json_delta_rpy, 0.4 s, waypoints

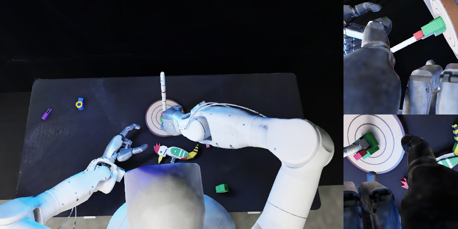R 462 -25 143, 53 -14 -84, -19 -98 4, 58, tips -54 -61 203, -52 -131 203, -26 -75 100, -5 -78 94, 13 -85 83. L 412 117 76, 30 -92 -26, 89 37 -26, 78, tips -54 54 199, -55 144 199, -25 76 99, -4 79 94, 15 84 84. Camera 67 -8 1231, 36 0 -93, -1 -100 -1

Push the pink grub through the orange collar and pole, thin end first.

{"right": {"position": {"x": -67.2, "y": -134.5, "z": -57.5}, "rotation": {"roll": 4.6, "pitch": 17.6, "yaw": 19.4}, "grip": 0.63, "index": {"index_x": 0.1, "index_y": 0.2, "index_z": 0.0}, "little": {"little_x": 0.0, "little_y": -0.1, "little_z": 0.0}}, "left": {"position": {"x": 0.0, "y": 0.1, "z": 0.0}, "grip": 0.83, "thumb": {"thumb_x": 0.2, "thumb_y": 0.6, "thumb_z": 0.0}, "index": {"index_x": 0.0, "index_y": -0.1, "index_z": 0.0}}}
